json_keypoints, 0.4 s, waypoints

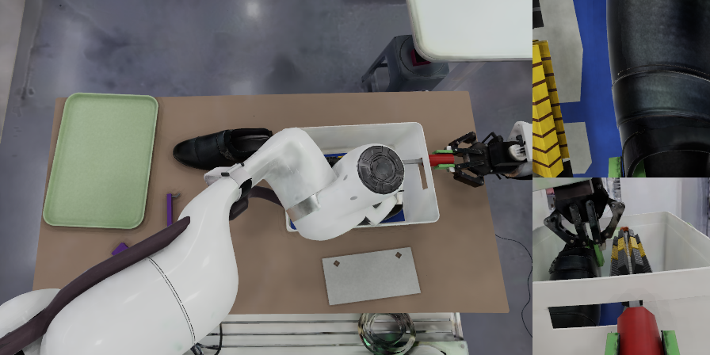R 521 -424 102, 0 100 0, 100 0 0, 29. L 453 -156 87, 12 1 -99, -99 -4 -12, 4. Camera 305 3 847, 23 -1 -97, -2 -100 0
{"right": {"points": [520.8, -544.2, 102.0, 495.9, -424.2, 102.2, 545.2, -424.1, 102.1]}, "left": {"points": [439.0, -157.6, 206.3, 441.1, -156.6, 85.7, 465.0, -155.6, 88.6]}}

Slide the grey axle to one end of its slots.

{"right": {"points": [520.7, -544.1, 102.1, 510.4, -424.1, 102.3, 530.6, -424.0, 102.3]}, "left": {"points": [439.4, -157.9, 201.1, 444.4, -156.5, 80.8, 464.3, -155.7, 83.3]}}
